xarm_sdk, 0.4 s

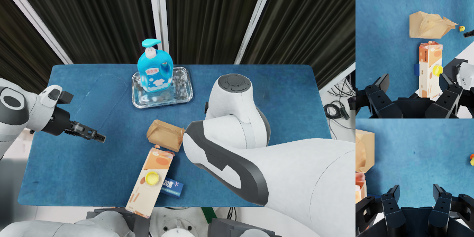R 298 -73 130, -22 -1 -98, -2 -100 1, 56. L 284 302 186, -8 -62 -78, -19 -76 62, 82. Camera 117 19 863, 36 5 -93, 11 -99 -1
right.set_servo_cartesian([298.0, -72.6, 130.0, 179.2, 12.7, -1.2])
right.set_gripper_position(560)
left.set_servo_cartesian([283.6, 302.1, 186.3, 141.8, -3.3, -11.2])
left.set_gripper_position(824)

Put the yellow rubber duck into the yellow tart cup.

right.set_servo_cartesian([321.3, -205.6, 92.9, 180.0, 14.4, 15.7])
right.set_gripper_position(562)
left.set_servo_cartesian([283.6, 301.9, 186.4, 141.7, -3.3, -11.2])
left.set_gripper_position(825)
